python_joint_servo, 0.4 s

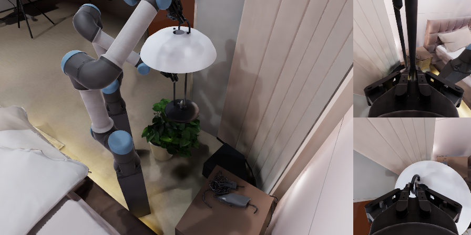R joints -149 -90 57 -84 -114 70, 422 45 1206, 57 -13 -81, -61 -73 -31, 13. L joints -198 -99 137 -169 -138 41, 393 78 832, 20 -83 -52, -97 -23 0, 12. Camera 45 -1008 1660, 22 66 -72, 95 -32 0
right.servo_j([-2.602, -1.579, 0.994, -1.461, -1.987, 1.222])
right.gripper.move(0.013)
left.servo_j([-3.450, -1.720, 2.393, -2.948, -2.404, 0.711])
left.gripper.move(0.012)

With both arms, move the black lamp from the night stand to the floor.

right.servo_j([-2.400, -1.400, 0.856, -1.470, -2.010, 1.269])
right.gripper.move(0.000)
left.servo_j([-3.107, -1.772, 2.445, -2.760, -2.519, 0.965])
left.gripper.move(0.000)
